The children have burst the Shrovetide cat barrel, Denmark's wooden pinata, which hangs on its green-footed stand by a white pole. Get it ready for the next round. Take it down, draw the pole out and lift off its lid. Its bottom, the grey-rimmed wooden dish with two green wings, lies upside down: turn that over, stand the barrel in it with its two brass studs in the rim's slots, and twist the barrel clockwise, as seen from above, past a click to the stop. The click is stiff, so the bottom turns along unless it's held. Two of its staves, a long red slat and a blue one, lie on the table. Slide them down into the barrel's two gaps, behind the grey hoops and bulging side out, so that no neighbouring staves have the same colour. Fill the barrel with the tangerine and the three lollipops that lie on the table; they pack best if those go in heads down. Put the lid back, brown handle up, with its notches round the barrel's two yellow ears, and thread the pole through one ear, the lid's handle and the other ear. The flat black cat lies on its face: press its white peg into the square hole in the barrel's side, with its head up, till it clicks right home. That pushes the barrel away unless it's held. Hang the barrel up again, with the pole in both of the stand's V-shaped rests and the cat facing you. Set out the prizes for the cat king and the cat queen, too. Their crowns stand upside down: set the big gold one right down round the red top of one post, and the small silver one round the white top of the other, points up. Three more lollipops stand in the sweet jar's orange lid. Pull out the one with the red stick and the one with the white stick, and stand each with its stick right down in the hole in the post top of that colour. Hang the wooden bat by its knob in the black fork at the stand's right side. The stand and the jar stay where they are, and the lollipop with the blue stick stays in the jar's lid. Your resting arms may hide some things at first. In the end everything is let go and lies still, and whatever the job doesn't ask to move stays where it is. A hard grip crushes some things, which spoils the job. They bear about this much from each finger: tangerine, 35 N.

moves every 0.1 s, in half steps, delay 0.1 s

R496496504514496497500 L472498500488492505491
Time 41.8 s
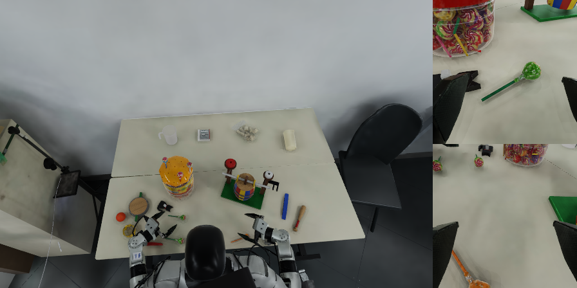C555 R528768329414530541540492591082e566751265 L448777338568524569571499430082e431760263

R489490509530494494500 L442496501477484509491
R487488511541490490493 L422490501469478512485
R485488509541490490493 L418486505469476512489
R487488509541490490492 L418488503467476512485
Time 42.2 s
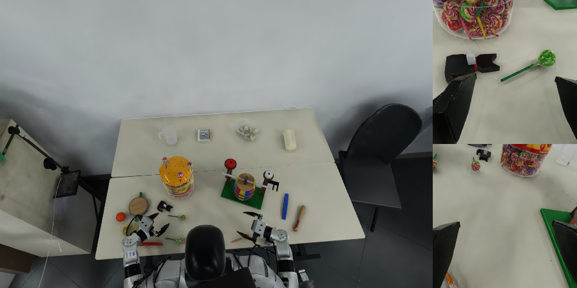C555 R526765331413525543536472589076e564753266 L437777338559539570578493438064e426756263

R485490509541490488495 L416488501467476512489
R485490509543490488494 L418490501467474512487
R486490507543488488500 L420490501467474512491
R486490507541488490494 L428488504467474512489
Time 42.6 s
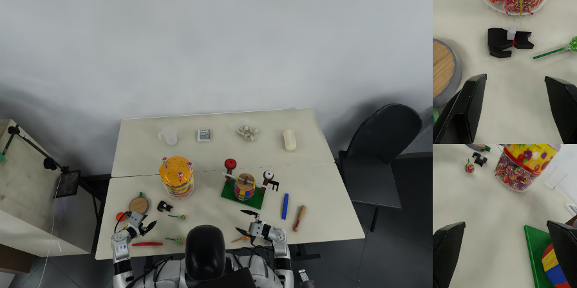C555 R523763333412518544529448580068e561757269 L424777338546558567586488451047e420748266

R486490507541488490495 L432490502467474514493
R484490507541490490493 L442492501467474514493
R484490507541490488495 L448496497467474514500
R486490507541490488494 L456496497467474514500
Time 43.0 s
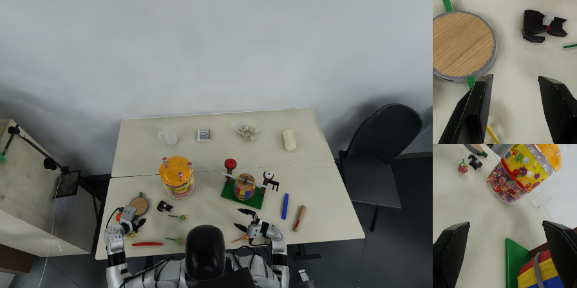C555 R521761335410513542521428566060e559760273 L414775339531574559593488466037e416741272

R485488509543490490500 L462496496465472514500
R485488509543490490494 L468498494465472514500
R485490509543490490500 L472500492463472514500
R485490509541490490494 L475502490463474514500
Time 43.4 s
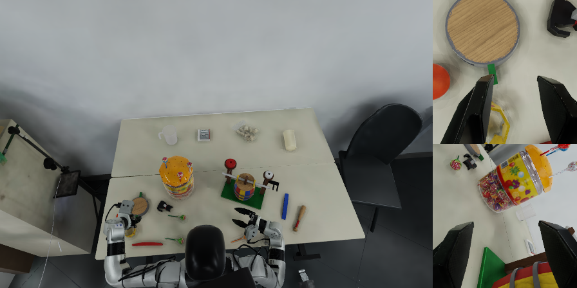C555 R518758337408507539512412546053e556762279 L410775340518586548598490481037e415735280

R485490509541490490500 L473504486461472516500
R485488509541490490494 L469506482461472516500
R485488509543490490495 L465506480459470518500
R485488509543490492494 L465506478471478516500
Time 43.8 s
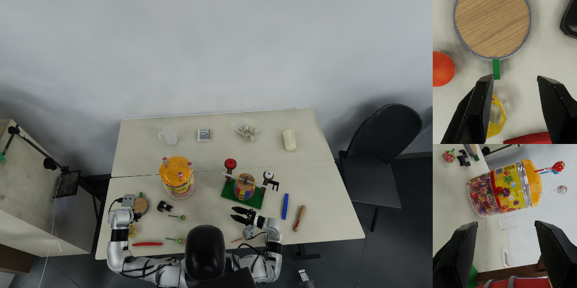C555 R516756339406503535505403523046e554763286 L408774341507595531600495494037e416731289

R485488509543490492500 L473506478483486511500
R486490507539490492494 L487508485492494504500
R488492505535490492495 L490496499
R488492503525494491500 L490492501
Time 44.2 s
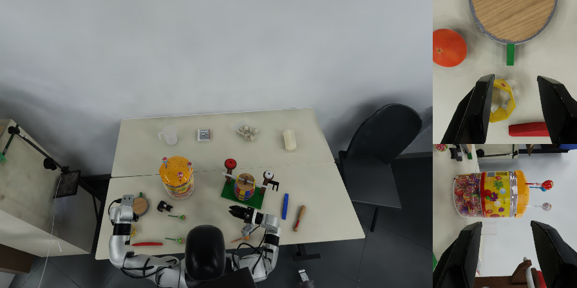C555 R514754341405500530499400499039e552763292 L406776338502597523600498499037e417729292

R492496504516494497500 L492492504e498484496
R492494506520494497500 L494494502e498484496
R488490507530490496500e554462505
R488500507531490492500e550464507 L496498498
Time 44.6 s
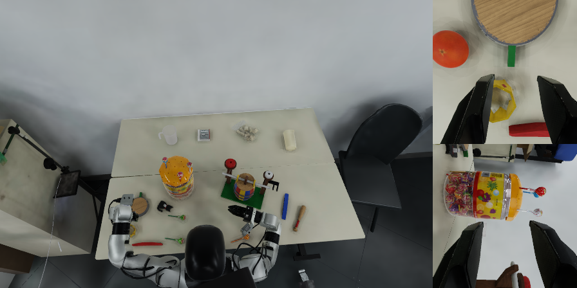C555 R513751341404498528498401487038e553761294 L406775338502597523600498499037e417728292

R492512506518492493500 L494496500
R494506504508496498500 L496496500
R496498502
R496494500
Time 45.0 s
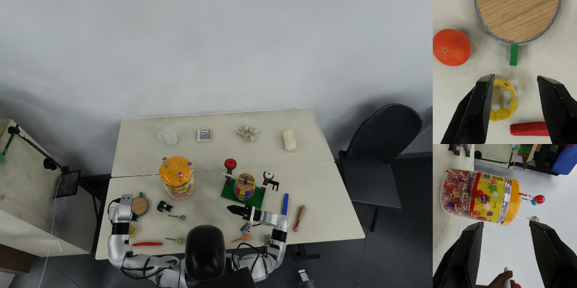C555 R512753342403499525496402480038e558758295 L405775338501597523600499500037e416727292

R496494500
R496492500
R498494500
R498494500
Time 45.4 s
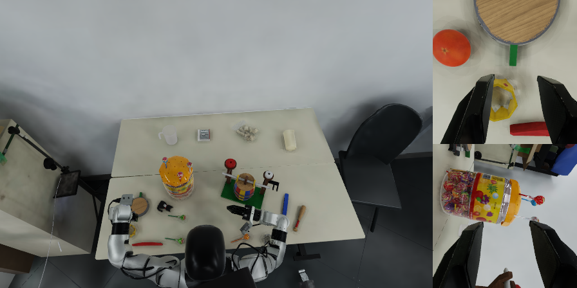C555 R512753342403499525496402480038e558758295 L405775338501597524600499500037e416727292

R500496500
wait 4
L500524504
L500542508
L502540508
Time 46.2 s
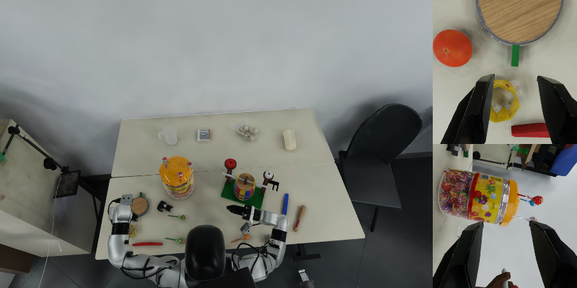C555 R511753342403499525496402479038e558758295 L404778338500597523600500501037e417728292

L505536510
L506536508
L506538508
L504530508
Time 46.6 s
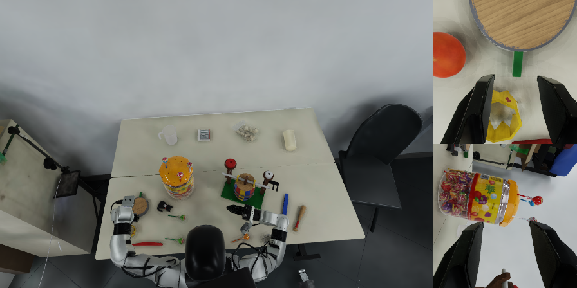C555 R511753342403499524496402479038e558758295 L405783339501597524600499501037e417732293

L502520506
L502520502
L504522500e500502500
L504526502e500502502
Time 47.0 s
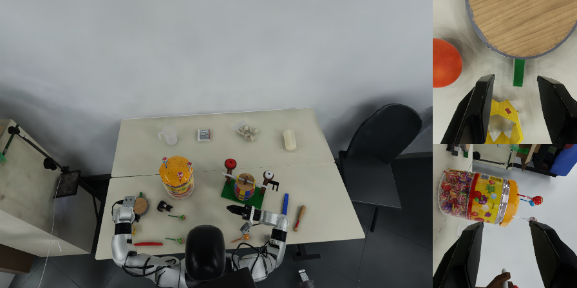C555 R512753342403499525496402479038e558758295 L404786340499597524600501501037e418733294

L510526503
L502518504
L506514502
L510510503
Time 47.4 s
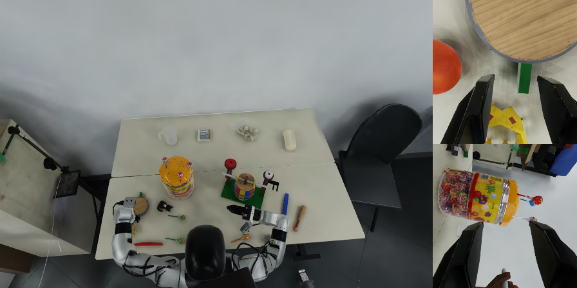C555 R512753342403499525496402479038e558758295 L404789340499597524600500501037e418733294

L510508503
L510508501
L510508503
L508506500
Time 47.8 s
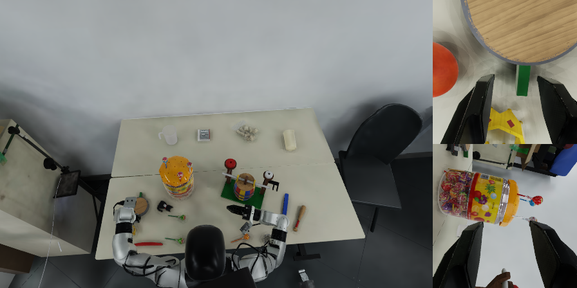C555 R512753342403499525496402479038e558758295 L404789341500597524600500501037e418734294

L504504500
hold
hold
L502500500502500500464
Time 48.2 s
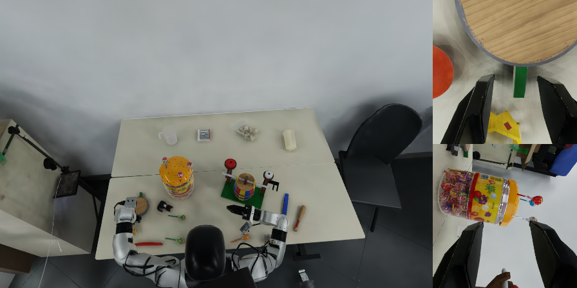C555 R512753342403499525496402479038e558758295 L405790341501597524600499500037e418734294

L500500500502500500464
L500500500500500500479
L498500498500500500493
L498500498500500500493
